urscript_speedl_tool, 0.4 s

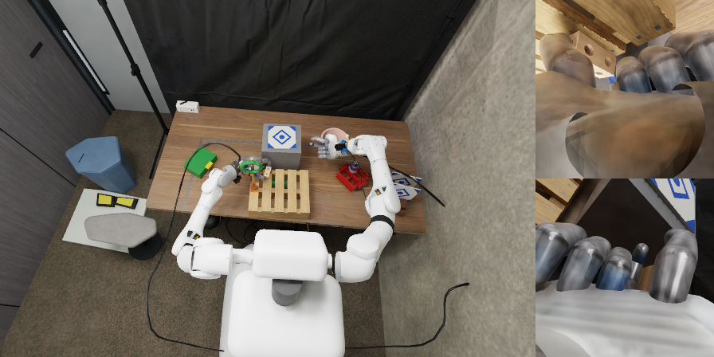R 230 1173 851, -96 1 27, -1 -100 -1, 28, tips -47 -150 218, -49 -198 219, -19 -163 136, 2 -167 131, 22 -172 125. L -5 1272 727, 49 86 -11, 22 0 98, 56, tips -47 131 216, -50 209 218, -11 152 137, 10 155 132, 31 158 127. Camera 1379, 0 88 48, 100 -1 0

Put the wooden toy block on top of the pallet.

speedl(in_tool([-0.001, 0.000, 0.001, 0.00, 0.00, 0.00]), a=5) # right
rq_move(176) # right
set_thumb([0.000, 0.000, 0.000]) # right
set_index([0.000, 0.000, 0.000]) # right
set_middle([0.000, 0.000, 0.000]) # right
set_ring([0.000, 0.000, 0.000]) # right
set_little([0.000, 0.000, 0.000]) # right
speedl(in_tool([0.000, 0.000, 0.000, 0.00, 0.00, 0.00]), a=5) # left
rq_move(57) # left
set_thumb([-0.007, -0.016, -0.001]) # left
set_index([-0.006, 0.013, -0.002]) # left
set_middle([0.000, 0.000, 0.000]) # left
set_ring([0.000, 0.000, 0.000]) # left
set_little([0.000, 0.000, 0.000]) # left
